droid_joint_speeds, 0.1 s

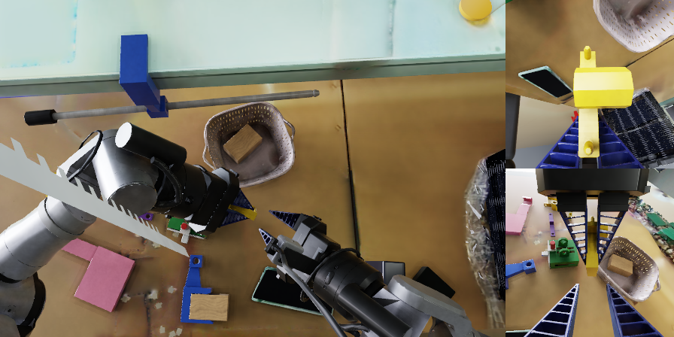R joints -16 -54 38 -144 -26 51 -86, 326 -27 196, 54 67 -52, 84 -47 27, 38. L joints -54 48 -37 -102 92 77 -20, 346 14 202, -7 -57 -82, 84 -47 26, 16. Camera 253 2 924, 24 0 -97, 0 -100 0

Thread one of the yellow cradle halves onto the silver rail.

[-0.27, 0.48, 0.28, 0.44, 0.18, 0.07, -0.09, 0.64, 0.00, 0.00, 0.00, 0.00, 0.00, 0.00, 0.00, 1.00]
